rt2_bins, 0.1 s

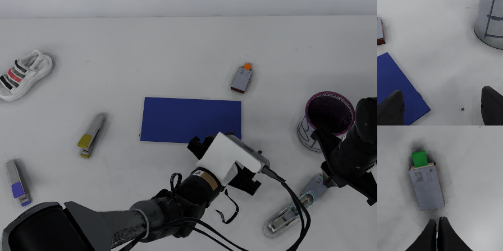R 275 -239 87, -5 7 -100, -84 -55 0, 0. L 354 -93 47, 69 -56 -45, -63 -78 0, 57. Camera 1 8 868, 44 0 -90, -1 -100 0

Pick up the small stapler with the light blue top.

0 128 128 128 128 128 128 255 122 127 129 128 128 124 90
